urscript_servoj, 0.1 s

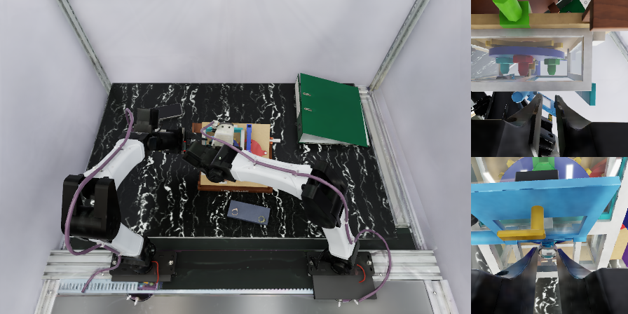R joints 63 116 98 -48 42 58, 291 61 141, 73 -5 -68, -7 -100 -1, 22. L joints -7 88 57 -22 42 -94, 342 126 187, 37 -72 -58, 82 -4 57, 16. Camera -178 10 968, 51 1 -86, 0 -100 -1
servoj([1.0913, 2.0231, 1.7020, -0.8419, 0.7282, 1.0136]) # right
rq_move(191) # right
servoj([-0.1154, 1.5354, 1.0002, -0.3911, 0.7406, -1.6368]) # left
rq_move(209) # left

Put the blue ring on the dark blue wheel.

servoj([1.0870, 2.0259, 1.6956, -0.8327, 0.7289, 1.0097]) # right
rq_move(224) # right
rq_move(208) # left
